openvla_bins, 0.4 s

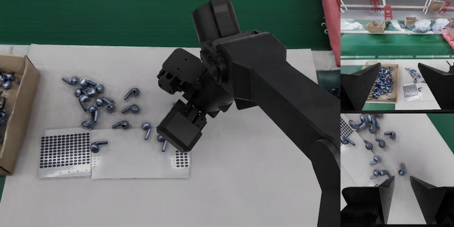R 37 -10 631, -27 21 94, 58 -74 34, 34. L -274 -108 411, 3 -44 90, 100 3 -1, 86. Camera 612, 0 -41 -91

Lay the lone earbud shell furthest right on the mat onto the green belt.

123 128 141 128 128 128 101 128 128 128 128 128 128 255
